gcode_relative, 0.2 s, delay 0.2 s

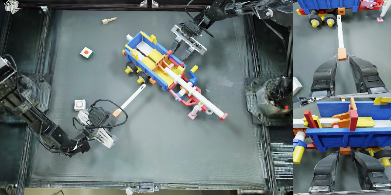R 140 -94 70, -67 61 -42, 67 74 1, 24. L -81 117 70, 65 -57 -50, -66 -75 -2, 18. Camera -362 5 993, 35 0 -93, 1 -100 0

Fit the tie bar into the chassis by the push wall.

T1 G91 G1 X0.0 Y0.0 Z0.0 A0.0 B0.0 C0.0 S0.0
T2 G91 G1 X2.2 Y-2.6 Z-3.4 A0.0 B0.0 C0.0 S0.0
